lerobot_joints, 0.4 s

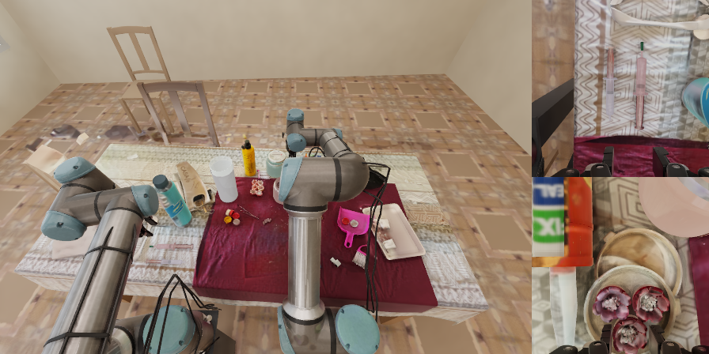R joints 89 -45 69 -114 -90 -81, 760 -139 34, 0 0 -100, -98 18 0, 37. L joints 101 -114 122 -95 -102 101, 284 385 231, 0 -21 -98, 100 0 0, 38. Camera -78 -31 929, 64 3 -77, 1 -100 -3
{"right_j1.pos": 88.6, "right_j2.pos": -45.4, "right_j3.pos": 69.5, "right_j4.pos": -114.2, "right_j5.pos": -90.2, "right_j6.pos": -80.9, "right_grip.pos": 42, "left_j1.pos": 100.7, "left_j2.pos": -114.0, "left_j3.pos": 121.6, "left_j4.pos": -95.2, "left_j5.pos": -101.7, "left_j6.pos": 101.1, "left_grip.pos": 44}

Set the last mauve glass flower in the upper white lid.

{"right_j1.pos": 88.6, "right_j2.pos": -45.6, "right_j3.pos": 69.3, "right_j4.pos": -114.0, "right_j5.pos": -90.2, "right_j6.pos": -81.1, "right_grip.pos": 42, "left_j1.pos": 100.7, "left_j2.pos": -114.0, "left_j3.pos": 121.6, "left_j4.pos": -95.2, "left_j5.pos": -101.7, "left_j6.pos": 101.1, "left_grip.pos": 43}
